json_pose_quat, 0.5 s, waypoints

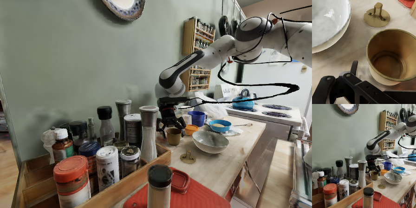R 462 279 22, -66 34 -67, 48 88 -2, 87. Camera 132 689 293, 73 -65 -20, -66 -75 1
{"arm": {"position": [0.462, 0.279, 0.022], "rotation": [0.396, -0.231, -0.884, -0.091], "gripper": 0.087}}

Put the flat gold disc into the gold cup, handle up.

{"arm": {"position": [0.454, 0.288, 0.102], "rotation": [0.373, -0.251, -0.889, -0.084]}}
